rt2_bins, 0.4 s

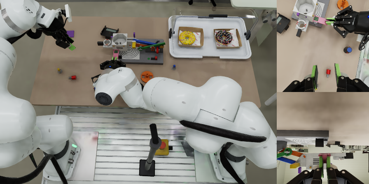R 416 161 86, 86 -2 -51, 1 100 -3, 10. L 404 347 230, -2 -45 -89, -93 -31 17, 41. Camera -208 25 1051, 42 1 -91, 2 -100 0

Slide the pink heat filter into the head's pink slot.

0 119 128 130 129 132 126 255 128 128 128 128 128 128 136
